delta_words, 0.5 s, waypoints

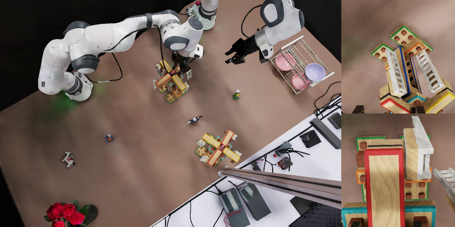R 38 1059 510, -19 97 -15, 59 -1 -81, 48. L 298 942 521, -62 79 -5, -11 -15 -98, 49. Camera 1329, 0 97 23, 100 0 0

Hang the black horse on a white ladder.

R right 12 up 48 away 6 tipaway 1 tipright 1 open 1 L close 1
